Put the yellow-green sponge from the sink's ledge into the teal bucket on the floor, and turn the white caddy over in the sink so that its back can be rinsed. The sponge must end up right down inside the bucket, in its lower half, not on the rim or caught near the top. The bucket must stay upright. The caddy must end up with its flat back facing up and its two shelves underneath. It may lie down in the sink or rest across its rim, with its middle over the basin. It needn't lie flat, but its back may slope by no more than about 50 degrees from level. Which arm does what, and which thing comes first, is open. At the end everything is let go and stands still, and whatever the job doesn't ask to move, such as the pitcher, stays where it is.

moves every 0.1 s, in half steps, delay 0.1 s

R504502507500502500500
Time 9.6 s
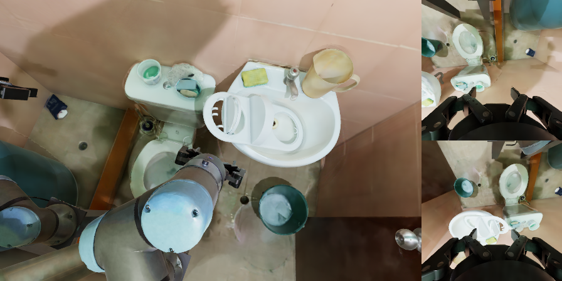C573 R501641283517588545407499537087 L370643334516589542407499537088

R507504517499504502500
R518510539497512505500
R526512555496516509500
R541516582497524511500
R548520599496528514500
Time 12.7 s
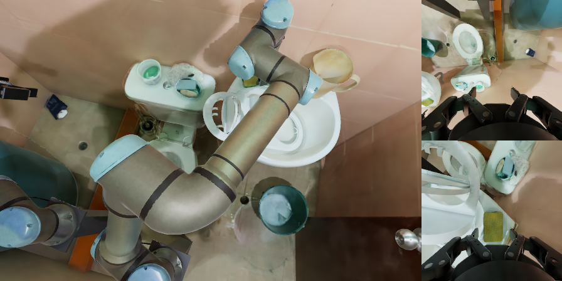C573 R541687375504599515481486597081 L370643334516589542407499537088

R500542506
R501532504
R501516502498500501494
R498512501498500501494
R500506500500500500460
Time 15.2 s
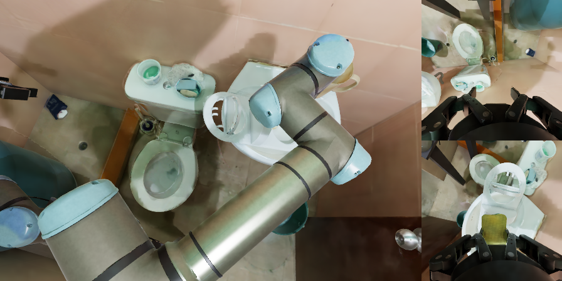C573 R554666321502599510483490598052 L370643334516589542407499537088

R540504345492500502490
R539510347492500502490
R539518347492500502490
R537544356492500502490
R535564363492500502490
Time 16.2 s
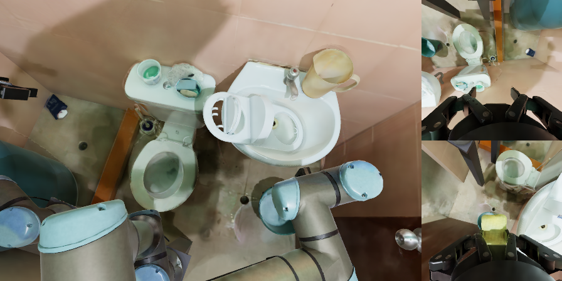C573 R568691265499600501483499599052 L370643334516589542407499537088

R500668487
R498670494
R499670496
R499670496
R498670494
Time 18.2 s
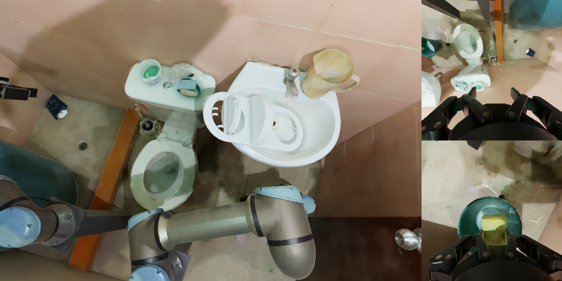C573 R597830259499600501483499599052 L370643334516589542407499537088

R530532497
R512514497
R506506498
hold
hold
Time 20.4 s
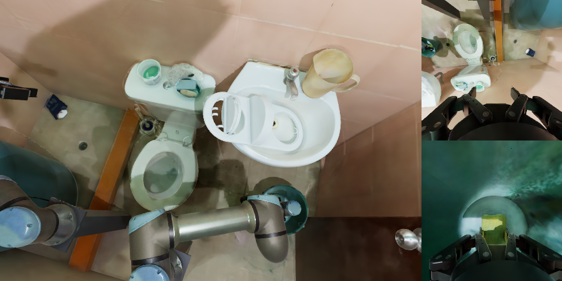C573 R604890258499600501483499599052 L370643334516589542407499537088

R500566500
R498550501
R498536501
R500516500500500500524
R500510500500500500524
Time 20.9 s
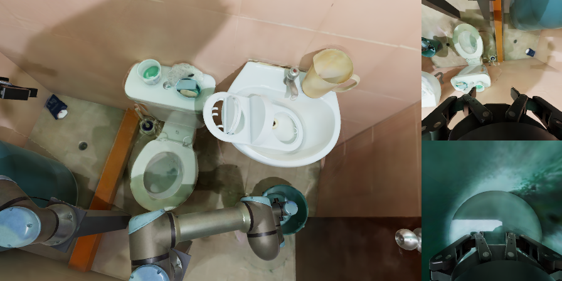C573 R604903257499600500483500599052 L370643334516589542407499537088

R498504501500500500524
R500502500500500500517
R500502500500500500506
hold
hold
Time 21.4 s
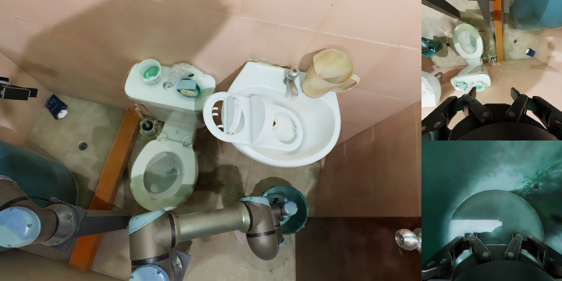C573 R604904257499600500483500599075 L370643334516589542407499537088

hold
hold
R498490501 L510504499499500498500
R498480501 L519506501496500495500
R500450500 L546516501492500488500
R504428501 L565524502489500482500
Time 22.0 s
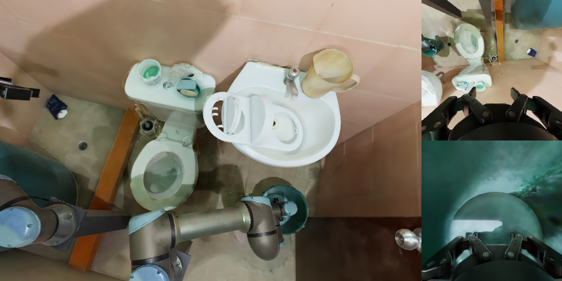C573 R603902257498600500483500599075 L372643334518589541407502537088

R504406501 L599536502484498473500
R505398503 L618544503480498468500
R505388503 L641552505477498463500
R505384503 L651554504474498460500
R504372501 L657556504473498458500
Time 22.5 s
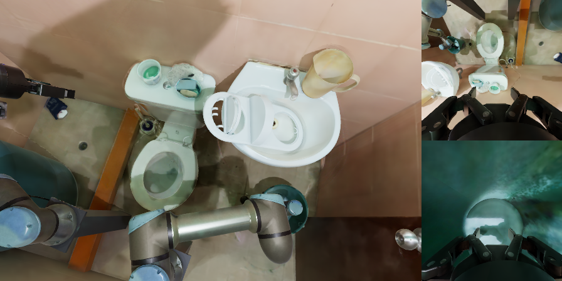C573 R603884257498600500483500599075 L393651335536588531410525535088

R504360501 L657556502473498458500
R507350502 L657556502474498460500
R507350502 L657556502473498458500
R506358498 L656556505473498458500
R507364494 L655556503473500458500
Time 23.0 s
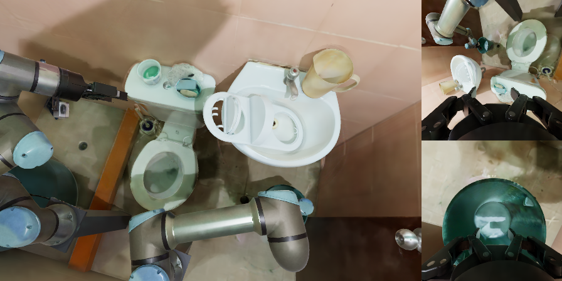C573 R604853257498600500483500599075 L429663336563576514423559524088

R516396477500500500509 L655558503474500460500
R522422460500500500509 L655558503474498460500
R520456461500500500512 L646558501477498465483
R515468473 L637554499480498468483
R509486487 L612546497485500477470
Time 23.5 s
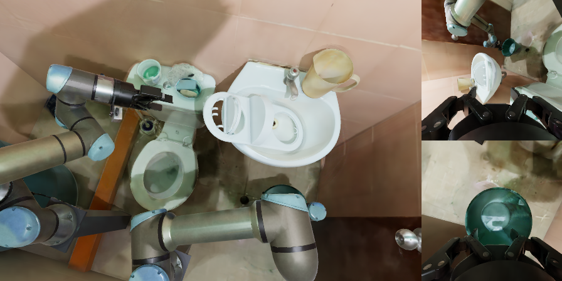C573 R607831252498600500483500599084 L465675337585553502447584509087

R504492493 L593540498487500483485
L562526497493500490482
L543520498496500493495
R504496499 L518508499
R502496499 L509504502
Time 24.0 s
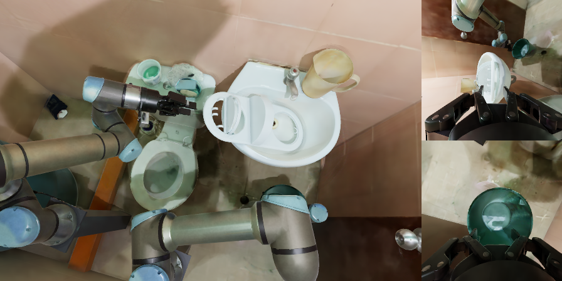C573 R607830250498600500483500599087 L484683336591541498459591501052

hold
hold
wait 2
L511506501
L521510502
L542518502
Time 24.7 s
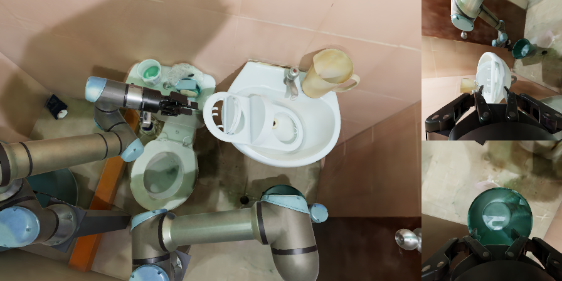C573 R607829250498600500483500599087 L485684336591541498459591501052

L557522502
L563526500500500500489
L559526502500500500489
L544520500500500500485
L531514499500500500495
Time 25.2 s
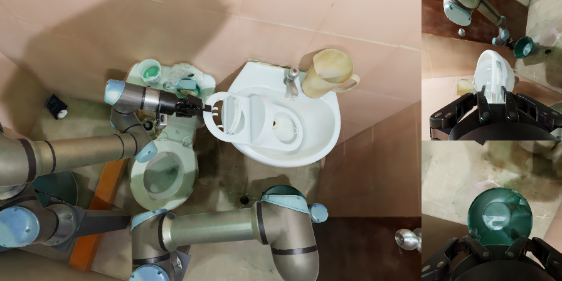C573 R607829250498600500483500599087 L498689337591541498459591501042

L515506500500500500482
L508504500500500500487
L504502499500500500464
L504502499500500500476
L502500501499500498476
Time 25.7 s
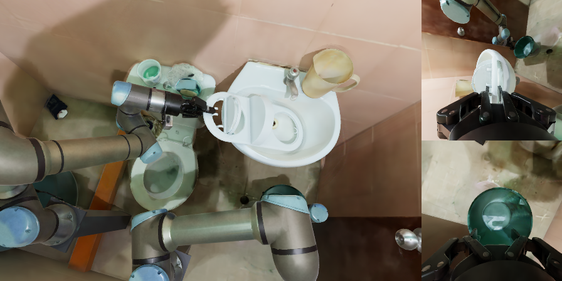C573 R607829250498600500483500599087 L501691336591541498459591501018

L502500501499500498487
L500500500500500500489
L500498500500500500489
L500498500500500500489
L498488499
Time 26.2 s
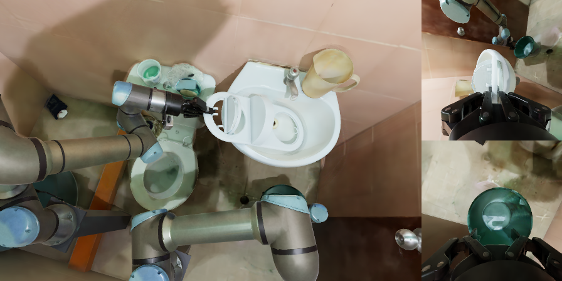C573 R607829250498600500483500599087 L501691336591541498459591501011

L497478497498498501490
L491448492492498502490
L487426491489498505490
L482394489482498509490
L479374494479494514490
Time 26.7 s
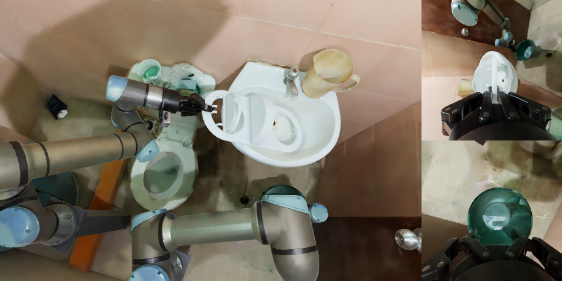C573 R607829250498600500483500599087 L500682335590543496457590496011

L477358494470488519490
L476356497466486525490
L480356502456476529490
L483356505451468533490
L485358506442454536490
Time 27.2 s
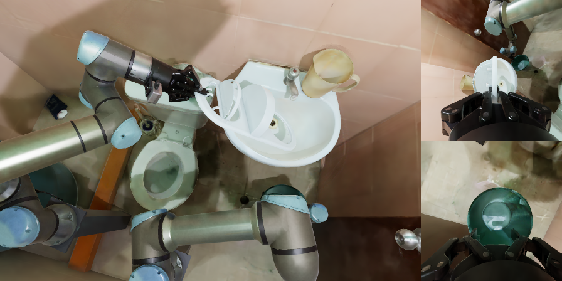C573 R607829250498600500483500599087 L495651334581558493443575467011

L488360503435450536490
L492378502430438533490
L495398504431434528490
L499428504431426527490
L501438504433424522490
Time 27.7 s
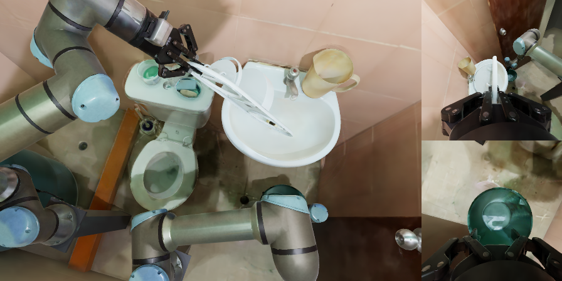C573 R607829250498600500483500599087 L492623336567574492458529414011

L502452501433422522490
L502456501433424520490
L502474501430426516490
L502486501431426512490
L501512502428426509490
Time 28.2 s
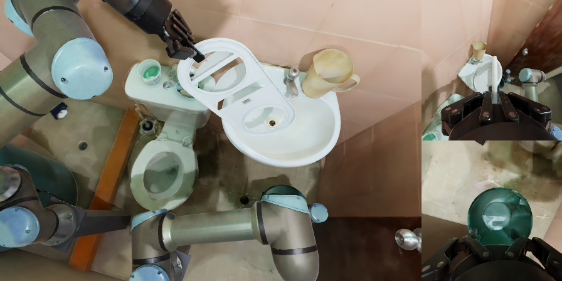C573 R607829250498600500483500599087 L493613336561578489516474405011

L500522500427426507490
L500538500428428504490
L500538500432430503490
L498528499442442502490
L498522499452452501490
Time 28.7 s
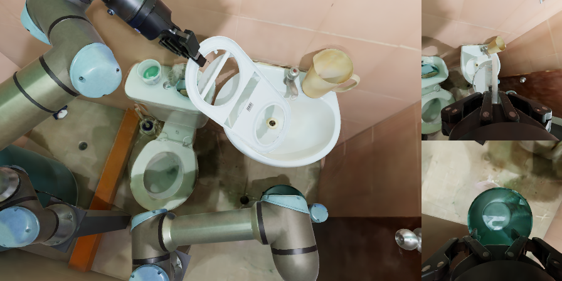C573 R607829250498600500483500599087 L493620336566573482560434455011

L498514499469468501490
L498510501479478500490
L498502501492490500490
hold
hold
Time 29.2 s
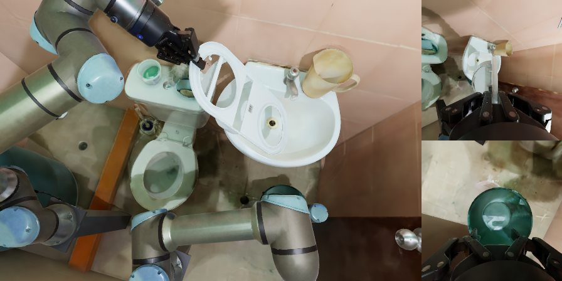C573 R607829250498600500483500599087 L493623336569570481567428482011

hold
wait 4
L499510498497500497490
L499520498496500495490
L500546500492496488490
L499564502491494484490
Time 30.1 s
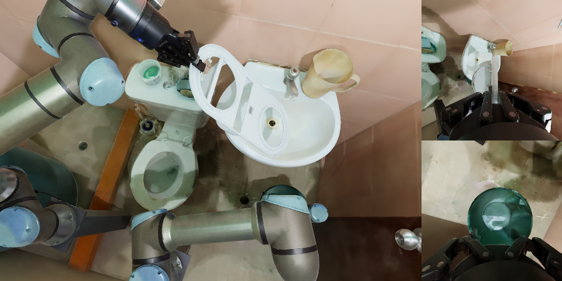C573 R607829250498600500483500599087 L493624335570568481566427483011

L499600502484490475490
L501616502481490472490
L508630506479488471490
L518628511481490472490
L530620518484490473490
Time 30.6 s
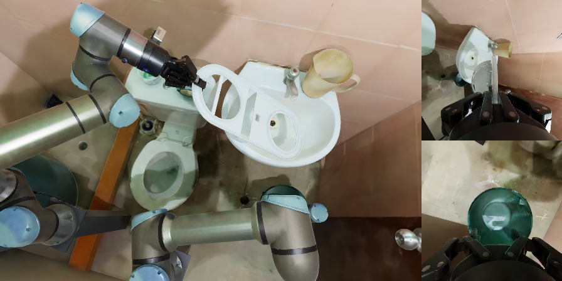C573 R607829250498600500483500599087 L494648336585549479550413498011

L537614520485490477490
L543596525490492480490
L544582529495494483490
L544566531501498483490
L545560533504498484490
